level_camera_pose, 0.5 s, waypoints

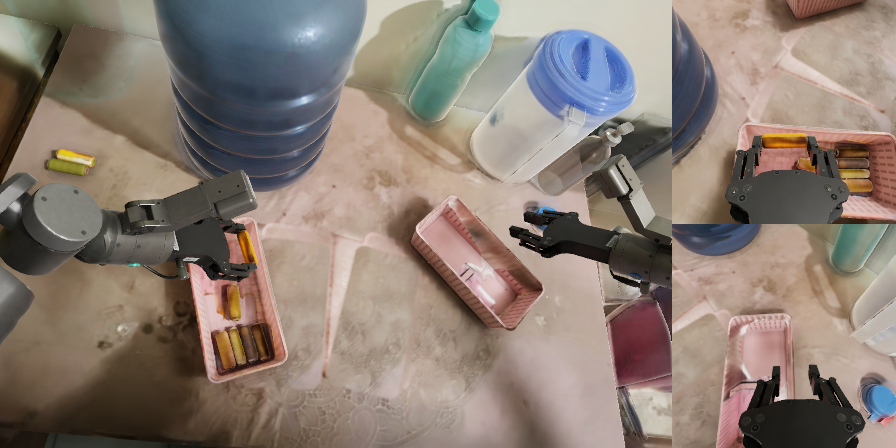R 430 572 286, -47 71 53, 74 -1 67, 34. L -11 604 224, 66 71 25, 34 1 -94, 55. Camera 706, 19 89 41, 98 -21 0
R608643321453571553574499567034 L497651306566571525534501406055

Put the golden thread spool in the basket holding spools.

R608643321453571553574499567035 L498652305567571522532500405014
